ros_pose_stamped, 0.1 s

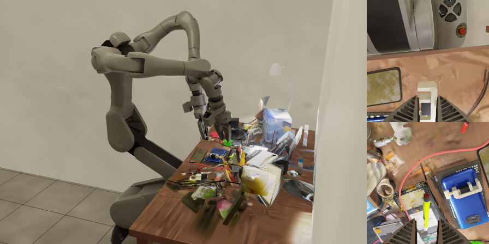R 608 -101 149, 15 35 -93, -92 39 0, 26. L 450 90 65, 21 -2 -98, 10 100 0, 22. Camera 960 -1667 815, -32 88 -34, 94 34 0
right_pose: {position: {x: 0.6083, y: -0.1012, z: 0.1491}, orientation: {x: -0.541, y: 0.819, z: 0.108, w: 0.161}}
right_gripper: {position: 0.0264}
left_pose: {position: {x: 0.4503, y: 0.0900, z: 0.0654}, orientation: {x: 0.049, y: 0.993, z: -0.005, w: 0.108}}
left_gripper: {position: 0.0221}

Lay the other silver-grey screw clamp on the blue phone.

right_pose: {position: {x: 0.6084, y: -0.1012, z: 0.1492}, orientation: {x: -0.541, y: 0.818, z: 0.108, w: 0.161}}
right_gripper: {position: 0.0275}
left_pose: {position: {x: 0.4498, y: 0.0888, z: 0.0660}, orientation: {x: 0.049, y: 0.993, z: -0.005, w: 0.106}}
left_gripper: {position: 0.0129}
